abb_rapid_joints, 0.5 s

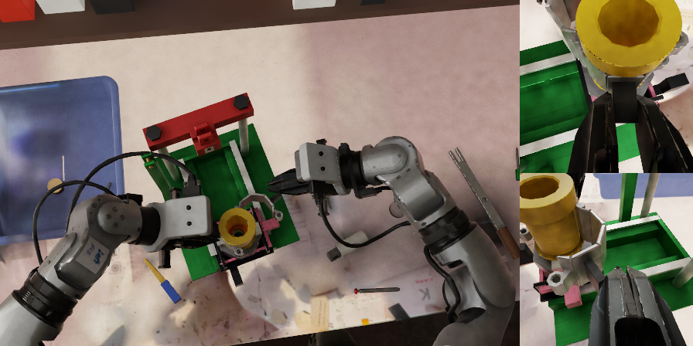R joints -58 -45 37 13 40 17 64, 313 -19 97, 1 90 -43, 100 -1 0, 2. L joints -70 79 -56 -15 -50 28 -58, 255 75 92, -2 -71 -70, -100 2 1, 14. Camera 107 22 899, 27 -3 -96, -9 -100 0
T_ROB_R: MoveAbsJ [-57.7,-45.4,36.7,12.7,39.9,17.3,63.7], vmax, fine, tool0;
T_ROB_R: g_MoveTo 1.7;
T_ROB_L: MoveAbsJ [-70.1,78.7,-56.3,-15.3,-50.1,28.4,-57.7], vmax, fine, tool0;
T_ROB_L: g_MoveTo 14.0;

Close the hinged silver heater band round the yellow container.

T_ROB_R: MoveAbsJ [-49.6,-52.6,34.3,-2.3,44.3,20.1,58.6], vmax, fine, tool0;
T_ROB_R: g_MoveTo 1.3;
T_ROB_L: g_MoveTo 0.0;
